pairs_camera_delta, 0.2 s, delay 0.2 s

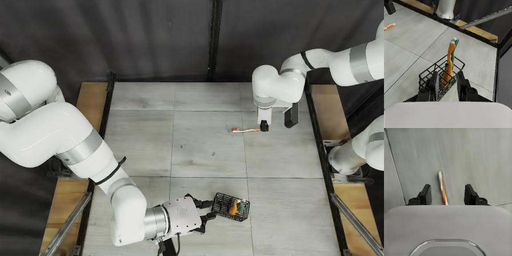R 294 -20 995, 25 49 84, -19 87 -45, 52. L 60 257 777, 86 -2 50, 37 71 -60, 29. Camera 981, 0 -43 -90

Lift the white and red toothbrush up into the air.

R: position x=+12 y=+10 z=+41 rotation rx=+1.6 ry=-4.1 rz=-9.1 grip=-1 | L: position x=-57 y=-17 z=-38 rotation rx=-3.9 ry=-12.9 rz=+5.2 grip=+1
